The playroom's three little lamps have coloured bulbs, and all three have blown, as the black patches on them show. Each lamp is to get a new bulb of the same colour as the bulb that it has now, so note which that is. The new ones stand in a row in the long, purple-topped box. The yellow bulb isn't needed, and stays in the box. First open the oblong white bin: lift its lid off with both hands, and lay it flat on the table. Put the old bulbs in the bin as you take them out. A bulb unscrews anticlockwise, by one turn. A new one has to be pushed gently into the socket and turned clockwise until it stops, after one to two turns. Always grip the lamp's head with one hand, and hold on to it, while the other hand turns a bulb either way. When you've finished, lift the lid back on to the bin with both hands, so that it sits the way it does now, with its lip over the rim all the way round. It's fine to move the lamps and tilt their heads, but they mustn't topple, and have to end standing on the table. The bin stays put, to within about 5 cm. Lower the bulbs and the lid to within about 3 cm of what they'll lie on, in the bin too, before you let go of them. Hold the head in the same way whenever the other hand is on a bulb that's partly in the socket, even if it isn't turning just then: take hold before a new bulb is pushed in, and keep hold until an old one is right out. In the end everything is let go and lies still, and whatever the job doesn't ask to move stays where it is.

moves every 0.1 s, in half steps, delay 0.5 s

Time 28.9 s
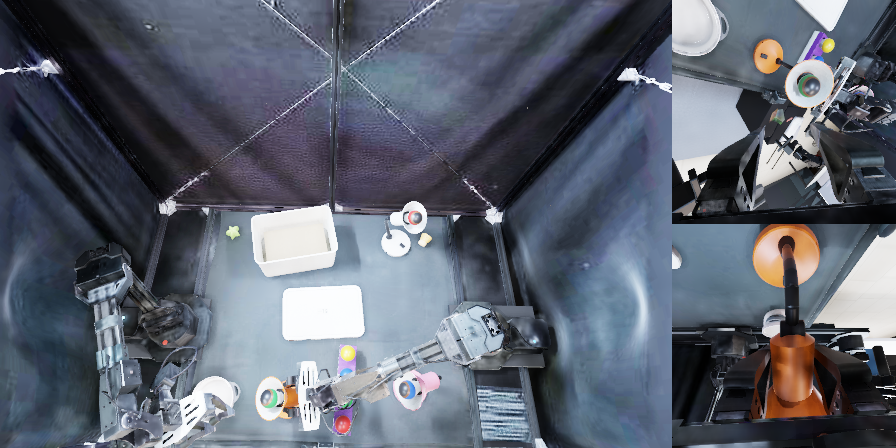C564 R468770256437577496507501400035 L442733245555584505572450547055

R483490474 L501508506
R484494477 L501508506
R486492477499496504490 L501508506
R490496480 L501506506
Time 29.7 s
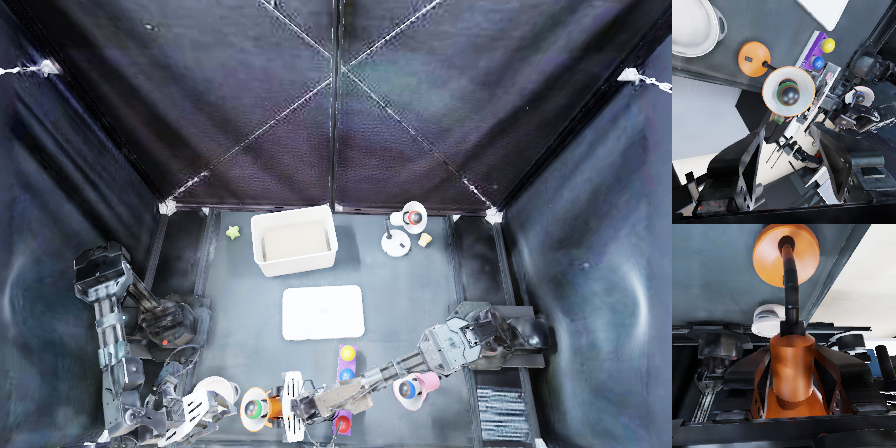C564 R460772251437578496507501400035 L443735246555583505572450547055

R501504486 L499504504
R499500485
R501500486
R501502486
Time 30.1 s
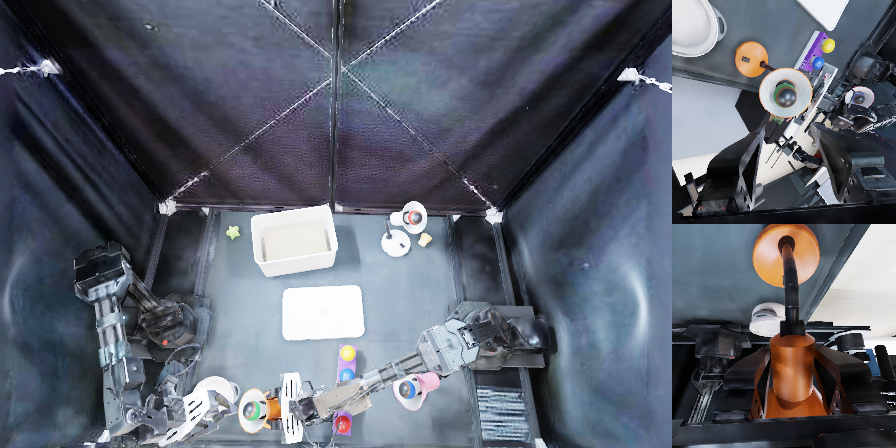C564 R459772251436577496508501400035 L443735246555583505572450548055

R501502486
R501502486
R500502488
R502502488
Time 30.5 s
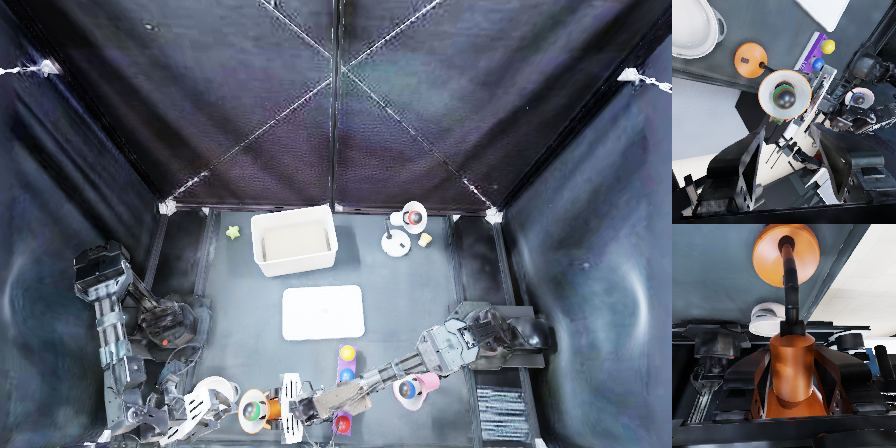C564 R459772250436576496508501400035 L443735247555583505572450548055

R502502490
R502502492
R503502493
R501500494
R501502494
R501500494
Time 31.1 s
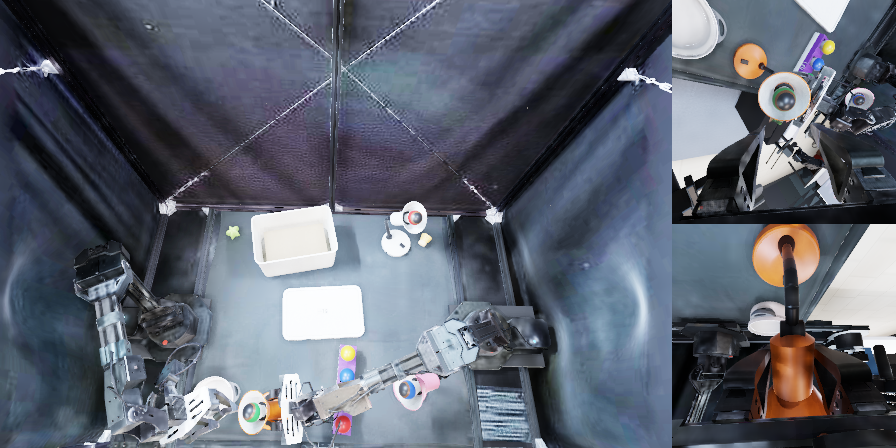C564 R459772250435576495509501400035 L443736247555583505572450548055

R501500494
R501500494
R501500494
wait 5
L506510499500502498500
